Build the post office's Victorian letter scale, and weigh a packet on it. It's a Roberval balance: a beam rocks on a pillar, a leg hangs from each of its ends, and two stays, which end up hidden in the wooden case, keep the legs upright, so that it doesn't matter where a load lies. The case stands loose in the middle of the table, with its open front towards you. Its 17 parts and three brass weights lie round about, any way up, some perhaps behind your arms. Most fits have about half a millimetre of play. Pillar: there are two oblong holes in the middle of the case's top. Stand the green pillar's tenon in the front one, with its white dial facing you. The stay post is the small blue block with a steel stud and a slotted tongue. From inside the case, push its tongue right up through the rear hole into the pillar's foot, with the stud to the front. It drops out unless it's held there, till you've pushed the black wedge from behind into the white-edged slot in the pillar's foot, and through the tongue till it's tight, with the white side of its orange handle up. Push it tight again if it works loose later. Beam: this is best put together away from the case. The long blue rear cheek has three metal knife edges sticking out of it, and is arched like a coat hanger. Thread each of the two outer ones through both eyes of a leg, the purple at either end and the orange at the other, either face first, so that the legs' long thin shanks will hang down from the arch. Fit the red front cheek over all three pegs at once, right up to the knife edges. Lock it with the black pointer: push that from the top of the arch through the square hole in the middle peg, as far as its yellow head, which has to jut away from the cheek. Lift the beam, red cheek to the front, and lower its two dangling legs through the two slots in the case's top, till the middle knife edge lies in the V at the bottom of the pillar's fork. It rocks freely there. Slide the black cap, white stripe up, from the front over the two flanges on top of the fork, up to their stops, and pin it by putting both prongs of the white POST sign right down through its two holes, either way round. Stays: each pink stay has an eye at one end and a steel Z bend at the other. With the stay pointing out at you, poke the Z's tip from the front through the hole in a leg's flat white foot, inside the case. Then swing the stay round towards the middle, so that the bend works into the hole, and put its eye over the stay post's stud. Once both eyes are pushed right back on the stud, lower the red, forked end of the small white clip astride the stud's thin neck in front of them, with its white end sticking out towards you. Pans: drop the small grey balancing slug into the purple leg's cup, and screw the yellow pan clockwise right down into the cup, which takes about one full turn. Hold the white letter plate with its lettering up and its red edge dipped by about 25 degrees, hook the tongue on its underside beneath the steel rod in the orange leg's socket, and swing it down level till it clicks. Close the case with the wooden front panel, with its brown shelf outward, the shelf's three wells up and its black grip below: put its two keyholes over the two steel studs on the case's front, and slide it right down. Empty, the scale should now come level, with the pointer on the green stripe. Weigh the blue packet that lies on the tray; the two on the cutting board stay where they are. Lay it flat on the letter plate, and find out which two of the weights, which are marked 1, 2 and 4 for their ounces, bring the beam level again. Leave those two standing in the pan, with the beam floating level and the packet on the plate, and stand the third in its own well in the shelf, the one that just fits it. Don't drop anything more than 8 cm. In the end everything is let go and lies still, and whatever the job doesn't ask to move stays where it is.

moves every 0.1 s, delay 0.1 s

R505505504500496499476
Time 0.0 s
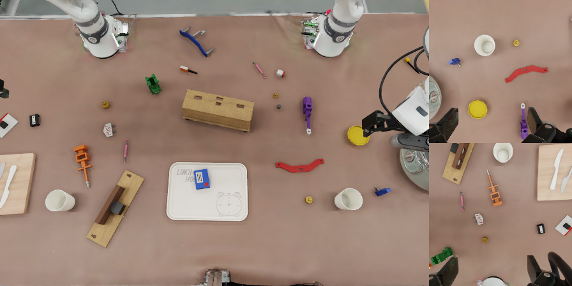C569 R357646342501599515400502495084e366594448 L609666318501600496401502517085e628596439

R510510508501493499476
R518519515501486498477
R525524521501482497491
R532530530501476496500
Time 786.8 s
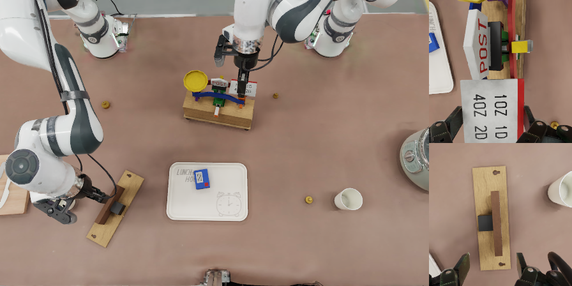C569 R402716291500600500410500544060e383624407 L523706379499597475517525595074e614593455

L498499497498501502490
L498499497498500503490
L498499497498500503490
L498499497498501503490
L498499496498501502490
L498499496
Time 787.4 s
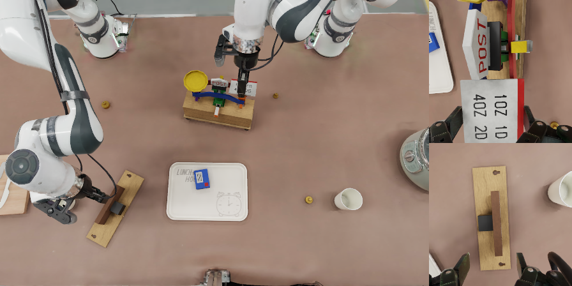C569 R402716291500600500410500544060e383624407 L523706379499597475516525595074e615593455

L498499496
L498499496
L498499496
L498499496
L499499496
L499499496
L500498496
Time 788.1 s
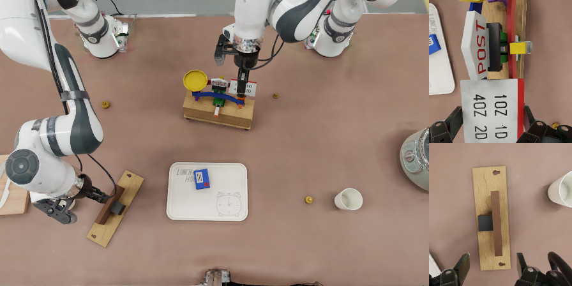C569 R402716291500600500410500544060e383624407 L523706379498596474517526595074e615593456

L500498496
L500499496
L500499496
L499499496
L500500498501499501490
L500500499502498501490
L500501499503498500490
L500501500504498500490
L500501500505499500490
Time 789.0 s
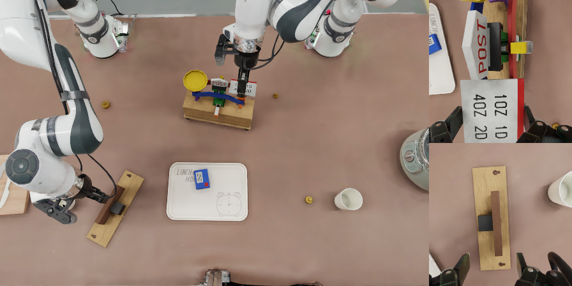C569 R402716291500600500410500544060e383624407 L523706379498596474517527595074e615593456

L500501500506499500490
L500501500507499500490
L500501500507500499490
L500501500507500499490
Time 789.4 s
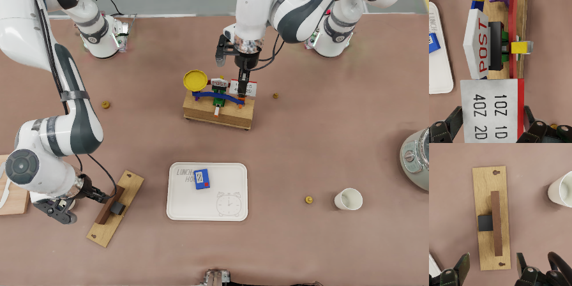C569 R402716291500600500410500544060e383624407 L523707379497597475515525596074e615593456

L499501500508501498490
L499501500507501498490
L498502499506501498490
L497503499505501499490
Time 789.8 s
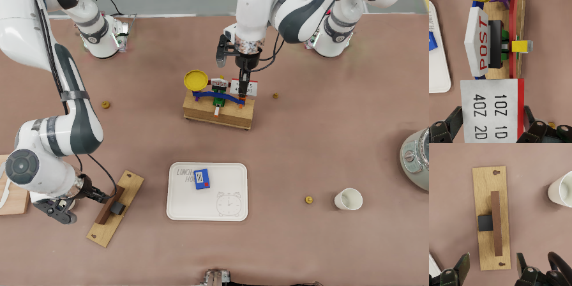C569 R402716291500600500410500544060e383624407 L524706380498597477514523596074e615593456

L497503499505501499490
L497503499505501499490
L497503499505501499490
L497503499505501499490
L497503499505501499490
L497503498504501499490
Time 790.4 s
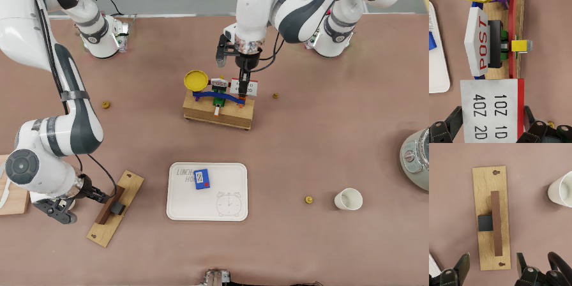C569 R402716291500600500410500544060e383624407 L524706380498598479515521597074e615593455

L497504498503501499490
L497504498
L497503498
L497502498
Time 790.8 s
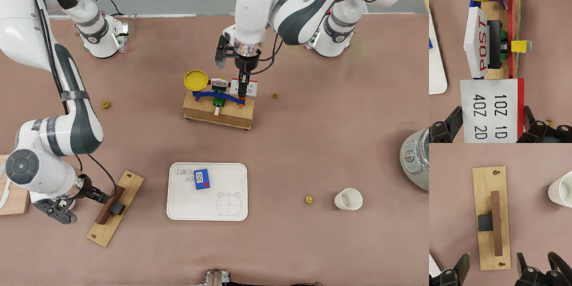C569 R402716291500600500410500544060e383624407 L523707380499598481516519597074e614593454

L498501498
L498501498
L498500498
L498500498
L498501498
L498501498
L498501498
L498501498
L498501498
L498501499502500500490
L499501499
L499501499503500500490
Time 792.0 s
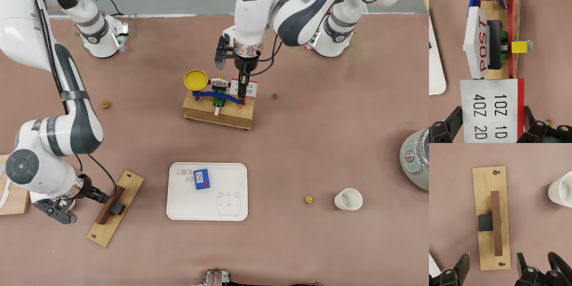C569 R402716291500600500410500544060e383624407 L523707380499598482516518597074e614594454

L499501500503500500490
L499501499504500499490
L499501499503500499490
L499501499503500499490
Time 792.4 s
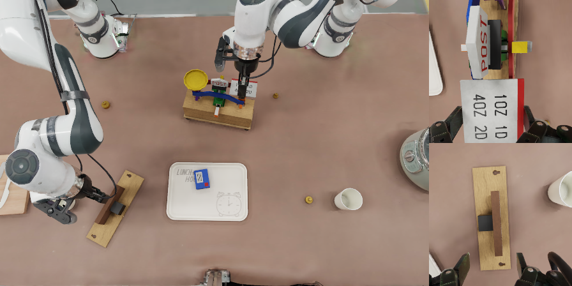C569 R402716291500600500410500544060e383624407 L523707380500599486516514598074e613594453

L499501499503500500490
hold
L499500498502500500490
hold
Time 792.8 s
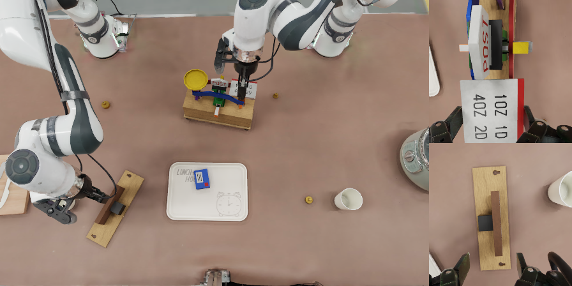C569 R402716291500600500410500544060e383624407 L523708379500599489516511598074e612594451

hold
hold
hold
hold
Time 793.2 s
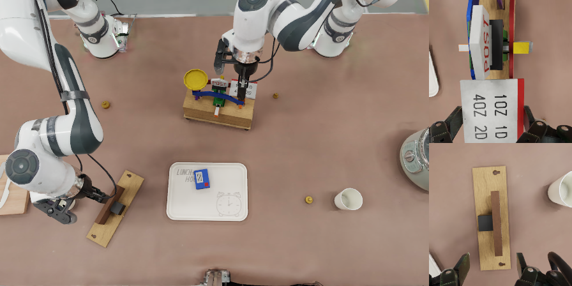C569 R402716291500600500410500544060e383624407 L523708379500599489516510598074e612595451

hold
L499500500500500500514
L500500500500500500510
L500500500500500500510
L500500500500500500508
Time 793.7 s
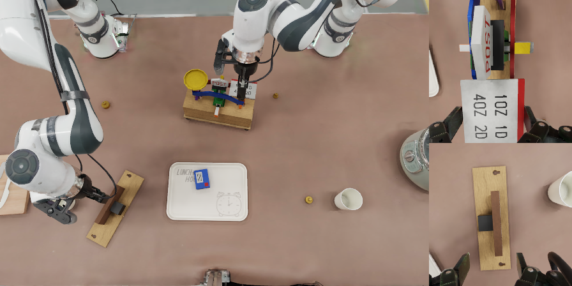C569 R402716291500600500410500544060e383624407 L523708379500599489516510598080e612595451

hold
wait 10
L500490500
L500481500
L500470500
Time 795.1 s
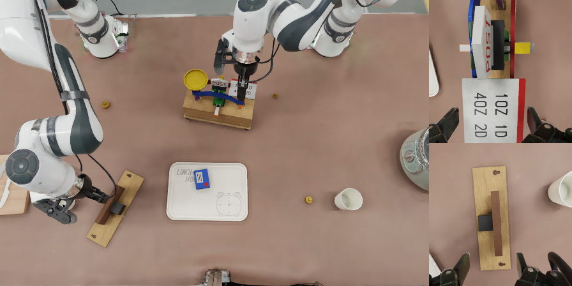C569 R402716291500600500410500544060e383624407 L523707379500599490516510598084e612595451

L501463501
L502467498
L504474496
L505483494
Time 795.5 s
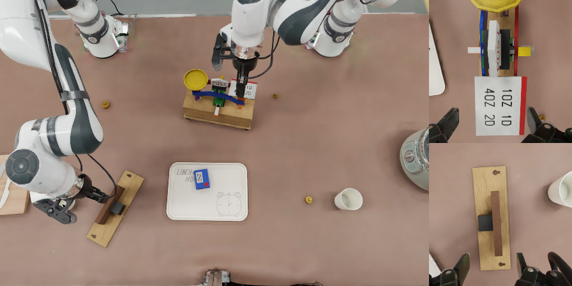C569 R402716291500600500410500544060e383624407 L522699378501600490516509598084e613594452

L505489493
L505493493
L504495492
L503496492
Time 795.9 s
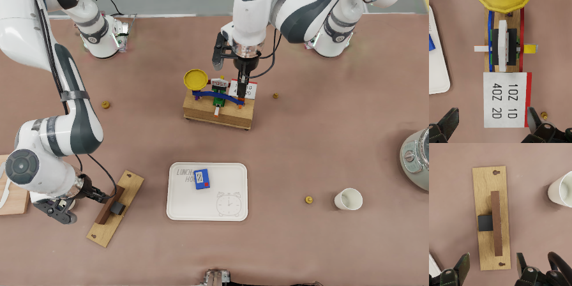C569 R402716291500600500410500544060e383624407 L523696375500599490516510598084e613594452

L502497493
L502498495
L501500497
hold
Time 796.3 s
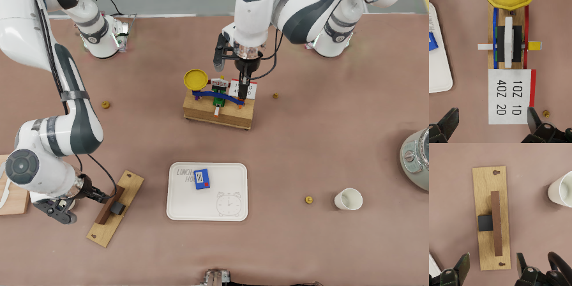C569 R402716291500600500410500544060e383624407 L523695374500599490516510598084e613594452

hold
hold
L500499499500499500460
L500499499500499500460
L500499499500499500460
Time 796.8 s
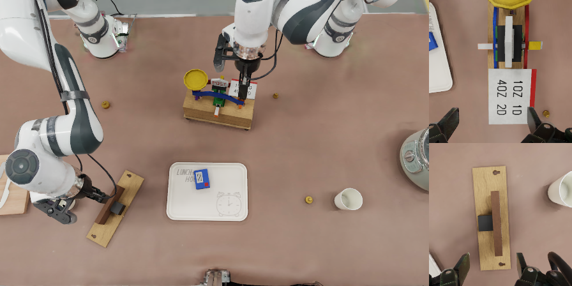C569 R402716291500600500410500544060e383624407 L523696374500599490516510598076e613594452

L500500499500500500460
L500500499500500500460
L500500500500500500460
L500500500500500500467
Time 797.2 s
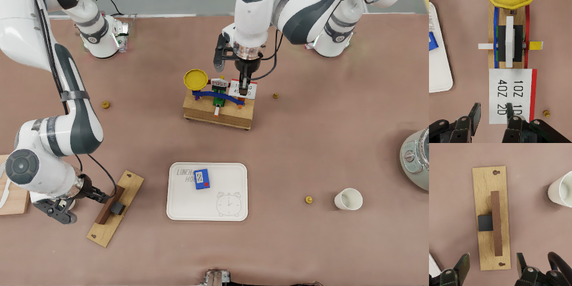C569 R402716291500600500410500544060e383624407 L523696374500599490516510598026e613594451

L500500500500500500482
hold
hold
hold
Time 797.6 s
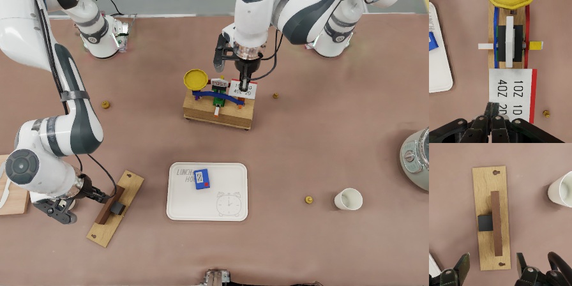C569 R402716291500600500410500544060e383624407 L523696374500599490516510598000e613594451

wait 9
L500507500
L500514500
L500517500
L500518499
L499517499
L500515499
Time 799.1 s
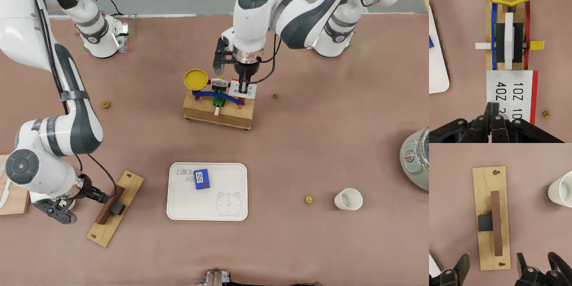C569 R402716291500600500410500544060e383624407 L523699374501600491516508598000e612595450

L501514500
L502514500
L502514500
L502514500
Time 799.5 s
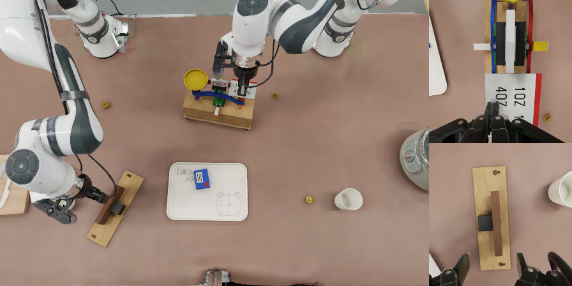C569 R402716291500600500410500544060e383624407 L523703373501600492516508598000e610596448

L502514500
L502514501
L503511501
L503509501
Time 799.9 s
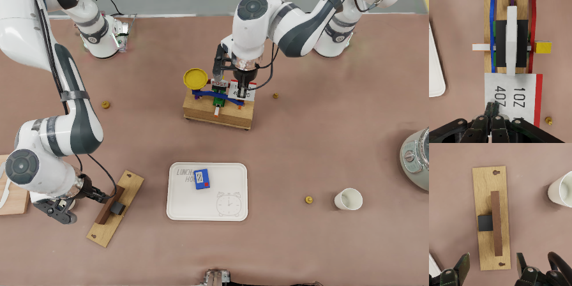C569 R402716291500600500410500544060e383624407 L522705373501600492516508598000e610596448

L503506501
L503503501
L503499501
L503496501
L503493501
L503490502
L503486502
L504483502
L505479503
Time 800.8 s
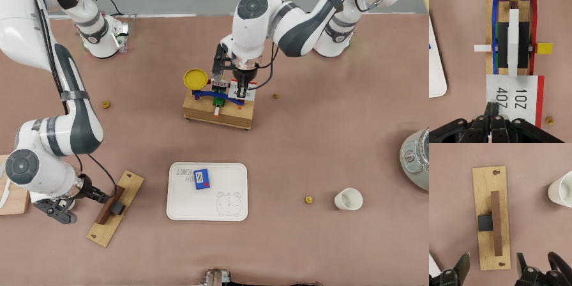C569 R402716291500600500410500544060e383624407 L522704373500600491516508598000e610596448

L505475504
L505475504
L505476505
L504483505
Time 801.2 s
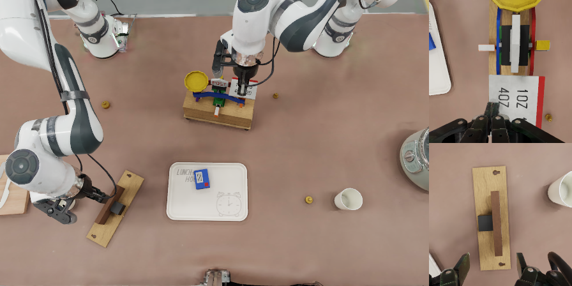C569 R402716291500600500410500544060e383624407 L522698372500600491516509598000e611595449

L504489506
L504493506
L504495506
L503495506
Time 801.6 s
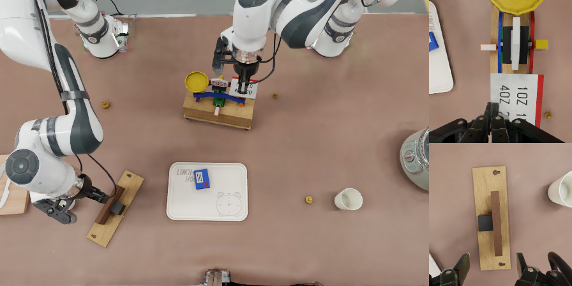C569 R402716291500600500410500544060e383624407 L522697372500600490516509598000e612595450

L503495506
L504495506
L504496505
L504496505
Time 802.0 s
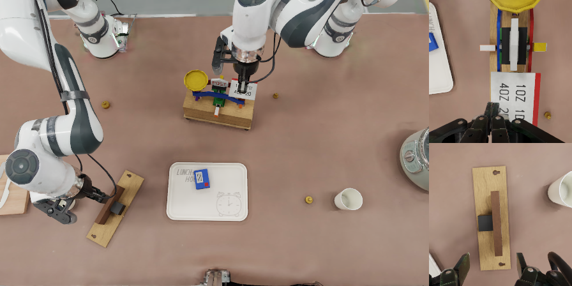C569 R402716291500600500410500544060e383624407 L522696372500600490516510598000e612595450

L504497504
L504497504
L504497504
L504497504
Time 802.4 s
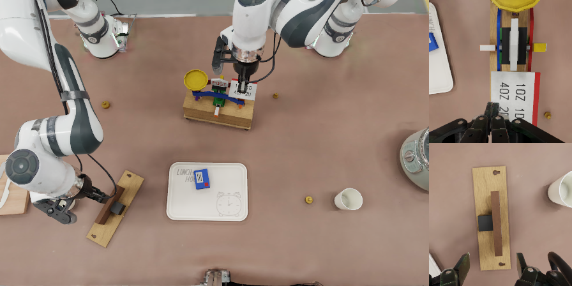C569 R402716291500600500410500544060e383624407 L522696372500600490516510598000e612595450

L504497505
L504497505
L504498504
L504499504
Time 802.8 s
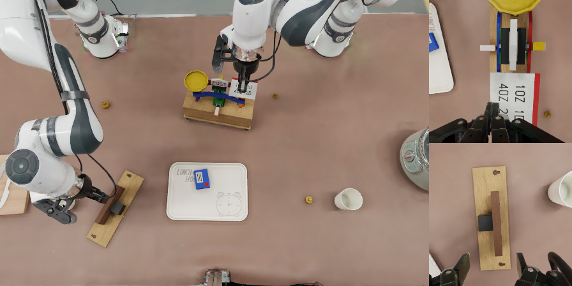C569 R402716291500600500410500544060e383624407 L522696373500599490516510598000e612595450

L504500503
L504501503
L504501503
L504501503
L504501504
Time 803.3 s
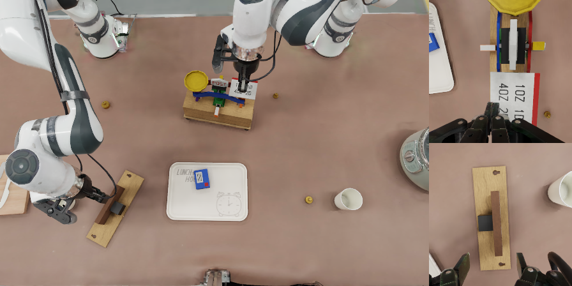C569 R402716291500600500410500544060e383624407 L522695373500599490516510598000e612595451

L504501504
L503501503
L502500502
L502500502
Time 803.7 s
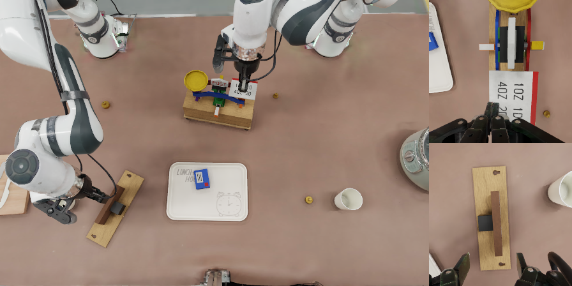C569 R402716291500600500410500544060e383624407 L523695373501599490516510598000e613594451

L502500502
L502500502
L502500502
L502500502
L501500502
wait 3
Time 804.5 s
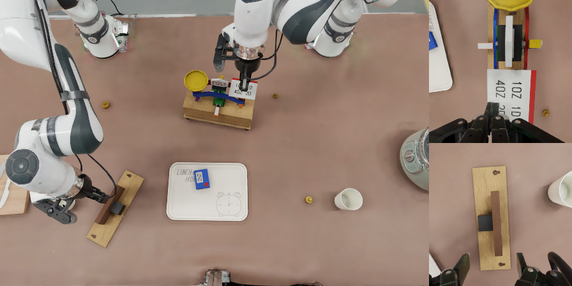C569 R402716291500600500410500544060e383624407 L523695374501599490516510598000e613594451

hold
hold
R499509498500500500484
R498518496500500500484
R497533492500499500484
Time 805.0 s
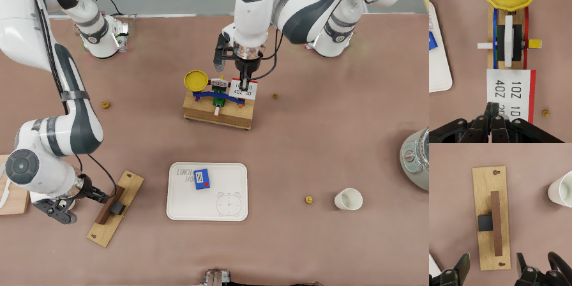C569 R402716291500600501410500544052e383624406 L523695374501599490516510598000e613594452

R496545488
R495552485
R494553483499498500500
R495546483
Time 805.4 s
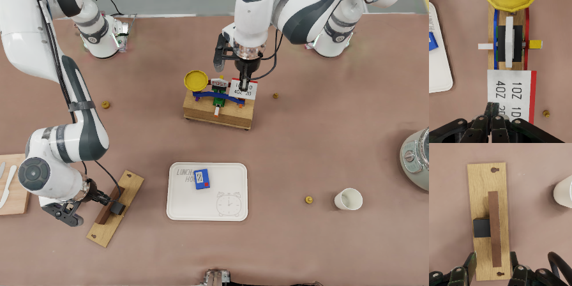C569 R401728290499600501410499543043e384629404 L523695374500599490516510598000e613594452

R496538484
R498531486
R499527489
R500522491
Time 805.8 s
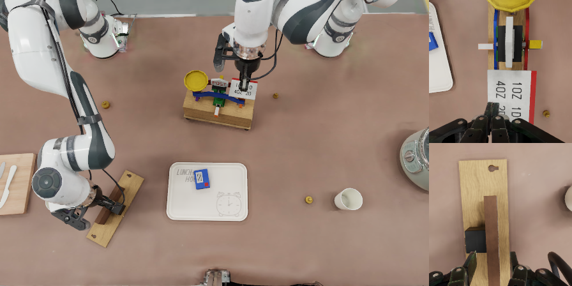C569 R400740288498600501409498542043e384635400 L523695374500599490516510598000e613594452

R501519492
R501513492
R501507492
R501504492
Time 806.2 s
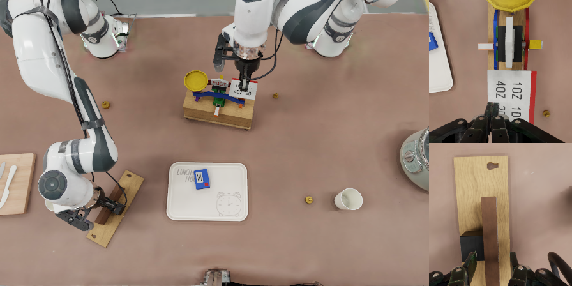C569 R400745288498600501409498542043e384638399 L523695374500599490516510598000e613594452

R501502493
R501502493
R501503494
R501503494
R501503494
R501503494
R501503494
R501503494
R500503495
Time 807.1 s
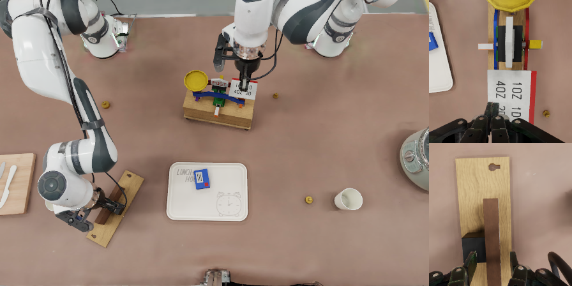C569 R400745287499600501409499542043e384638398 L523695374500599490516510598000e613594452

R500502497
hold
hold
hold
